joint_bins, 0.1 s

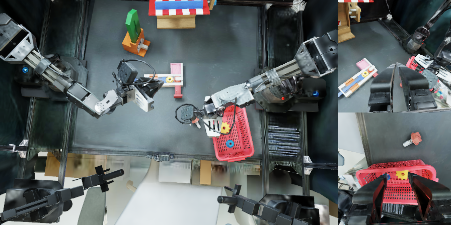R joints 24 0 22 13 64 17, -185 -174 122, -20 -4 -98, 98 3 -20, 37. L joints -35 -1 15 -109 -68 59, -77 23 291, 54 -75 -38, -64 -66 40, 0. Camera -311 -21 1048, 18 1 -98, 6 -100 0

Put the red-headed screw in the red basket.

119 135 120 128 133 143 170 128 128 128 128 128 128 0
